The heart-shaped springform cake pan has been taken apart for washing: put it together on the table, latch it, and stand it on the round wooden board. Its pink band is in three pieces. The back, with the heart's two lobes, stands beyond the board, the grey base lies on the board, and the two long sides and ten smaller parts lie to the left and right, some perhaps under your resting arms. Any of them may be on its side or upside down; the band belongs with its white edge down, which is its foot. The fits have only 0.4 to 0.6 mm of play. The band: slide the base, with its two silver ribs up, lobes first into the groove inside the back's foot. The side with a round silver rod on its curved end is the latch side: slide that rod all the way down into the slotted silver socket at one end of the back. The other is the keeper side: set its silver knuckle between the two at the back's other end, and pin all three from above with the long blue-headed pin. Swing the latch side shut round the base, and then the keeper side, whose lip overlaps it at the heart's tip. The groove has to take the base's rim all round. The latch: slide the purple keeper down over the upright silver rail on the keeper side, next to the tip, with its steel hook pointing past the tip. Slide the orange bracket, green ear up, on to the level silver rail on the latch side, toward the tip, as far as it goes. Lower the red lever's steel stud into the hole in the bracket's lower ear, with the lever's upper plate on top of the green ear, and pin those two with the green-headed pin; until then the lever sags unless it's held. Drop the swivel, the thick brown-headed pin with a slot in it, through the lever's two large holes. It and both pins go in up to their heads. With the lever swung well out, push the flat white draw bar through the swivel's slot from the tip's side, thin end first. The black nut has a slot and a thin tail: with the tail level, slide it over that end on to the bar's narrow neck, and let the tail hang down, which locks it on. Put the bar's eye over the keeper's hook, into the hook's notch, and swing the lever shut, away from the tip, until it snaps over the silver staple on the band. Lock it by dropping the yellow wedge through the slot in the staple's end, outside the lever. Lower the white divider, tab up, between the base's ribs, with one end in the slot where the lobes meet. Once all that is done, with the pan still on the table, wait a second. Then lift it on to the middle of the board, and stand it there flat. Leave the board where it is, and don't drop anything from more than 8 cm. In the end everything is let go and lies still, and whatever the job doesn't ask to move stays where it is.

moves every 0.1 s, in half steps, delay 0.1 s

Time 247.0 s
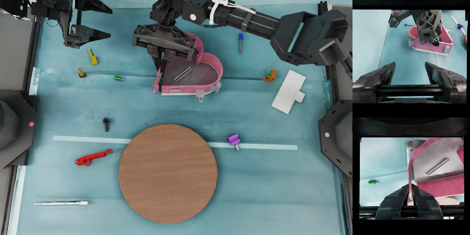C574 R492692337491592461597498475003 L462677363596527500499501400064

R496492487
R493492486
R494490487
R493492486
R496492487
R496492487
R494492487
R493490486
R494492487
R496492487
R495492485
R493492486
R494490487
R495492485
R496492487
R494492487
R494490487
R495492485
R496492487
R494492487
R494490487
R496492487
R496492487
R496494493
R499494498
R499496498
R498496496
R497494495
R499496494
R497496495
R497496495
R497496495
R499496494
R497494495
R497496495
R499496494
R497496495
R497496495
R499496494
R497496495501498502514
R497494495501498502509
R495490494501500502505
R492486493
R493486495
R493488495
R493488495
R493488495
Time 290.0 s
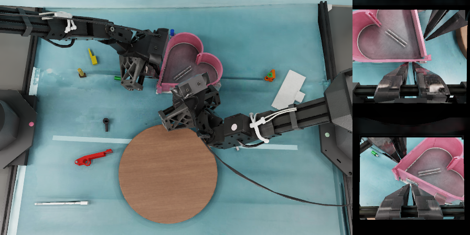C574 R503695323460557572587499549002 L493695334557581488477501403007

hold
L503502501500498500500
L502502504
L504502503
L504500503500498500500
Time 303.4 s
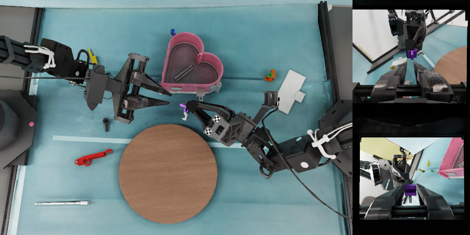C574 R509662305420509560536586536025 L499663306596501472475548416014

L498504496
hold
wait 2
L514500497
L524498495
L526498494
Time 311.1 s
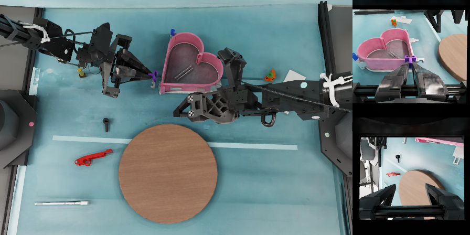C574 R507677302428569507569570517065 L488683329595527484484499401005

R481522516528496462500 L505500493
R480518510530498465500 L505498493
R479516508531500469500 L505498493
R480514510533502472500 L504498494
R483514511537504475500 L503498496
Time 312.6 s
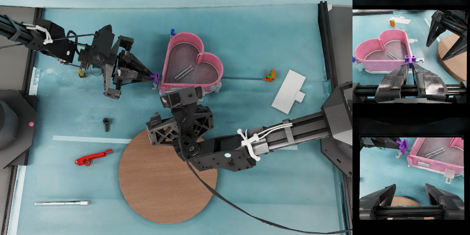C574 R499690309475567569595505530065 L489684328595526483483500402005

R487494504535506503500
R487492500531506504500
R490492503525504505500
R492490502521504505500
R492488502514504506500
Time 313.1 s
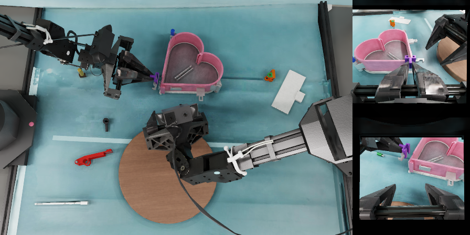C574 R498692310477551583596499528065 L489684328595526483483500402005

R496488500509504504500
R496486500504502504500
R496486497
R496486497
R496488497
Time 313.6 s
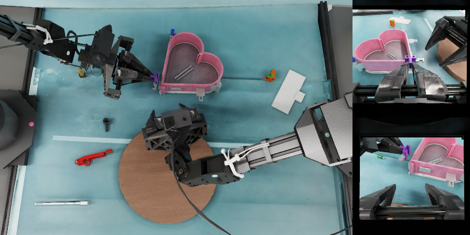C574 R497692311477547585596498527065 L489684328595526483482500402005

R496490497
R497492499
R500496500
hold
hold
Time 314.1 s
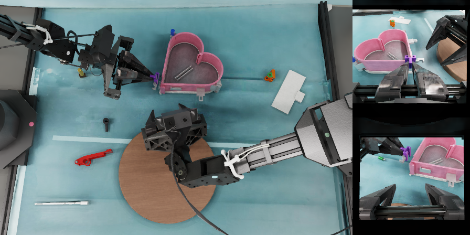C574 R497691311477546586597499526065 L489684328595526483482500402005

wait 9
L504506498501500497496
L506510499
L505512497
L507510496
L510512497
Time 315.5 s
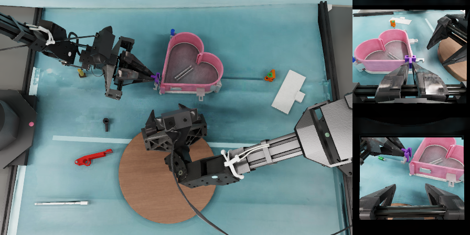C574 R497691311477546586597499526065 L490685329595525484483501401005

L507512496
L505506497
L503504496
L501502497
L501504497
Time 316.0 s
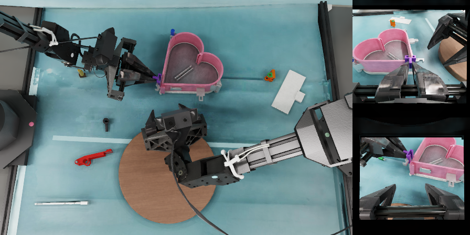C574 R497691311477546586597499526065 L491686328595525484483501401005

L501506497
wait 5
L498500501
L499502498
L500506500
L498508501
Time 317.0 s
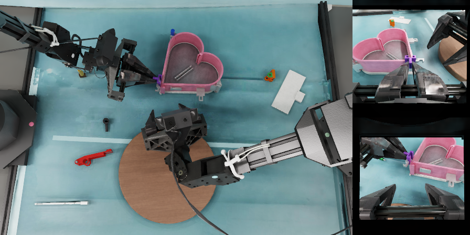C574 R497691311477546586597500526065 L491686328595525483482501402005

L499508498
L500504500
hold
hold
hold
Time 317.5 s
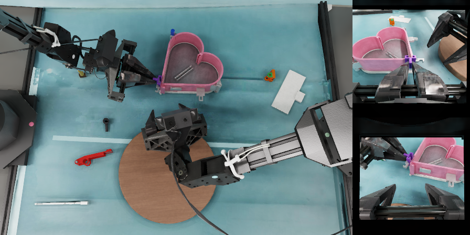C574 R497691311477546586597500526065 L491687328595525483483501402005

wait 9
L500506500
L500510500
L500514500
L500514500
L501512502
L502512499
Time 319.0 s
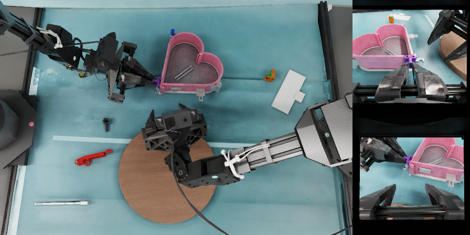C574 R497691311477546586597500526065 L491690328595525483483501402005

L501514502
L503514501
L503510501
L500506500
L502500499
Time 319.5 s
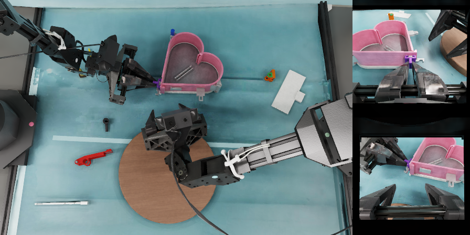C574 R497691311477546586597500526065 L491693328595525483483501402005

hold
hold
L502500499500500500514
L500498500500500500509
L500500500500500500505
hold
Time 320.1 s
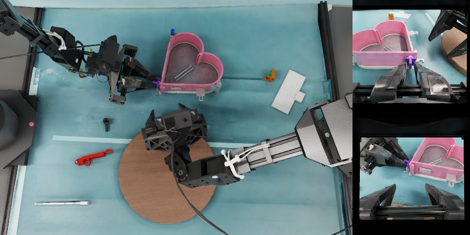C574 R497691311477546586597500526065 L491693328595525483483501402014

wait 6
R505494502500506500500 L486496503
R512490505500512500500 L470492504
R522484513498522501500 L459488507
R527480518499530503500 L453486514
R535476525499540503462 L467490510
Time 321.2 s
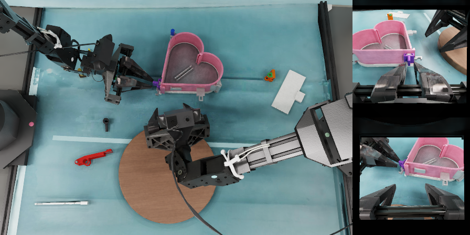C574 R500690311485546587598499518065 L487692328595525482482501402014

R541476529499544503462 L480494505
R546480533499546503475 L489498501
R547484530499548503494 L492498502
R546488529499548503500 L492498502
R547492528498546501500 L492498502
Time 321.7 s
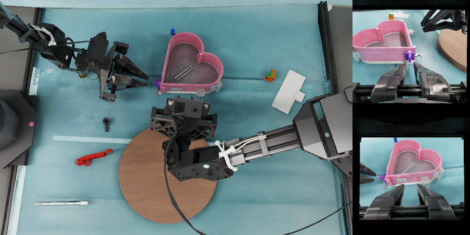C574 R510684316512547587599500486027 L485691329595525483482501402014

R547498528500546500500 L493498504
R547500528499548498500 L496498504
R547504528499548498500
R549510527499546498500
R549512527498546496500
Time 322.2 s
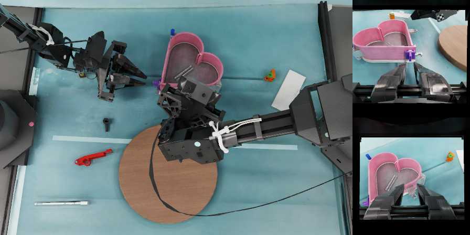C574 R520680322540548578588502453027 L484691329595525483482501402014

R548512525498546496500
R549514527498548496500
R549516527500548496500
R548518525498546496500
R548518525498546496500
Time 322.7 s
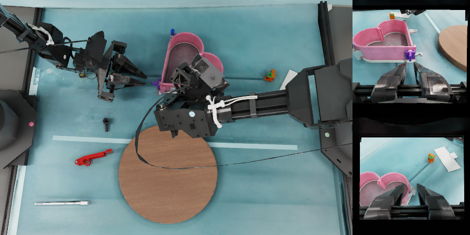C574 R530680327564549559567502426027 L484691329595525483482501402014

R530516516498530496500
R515516508498516496500
R504516500498506496500
R501516497
R500516500
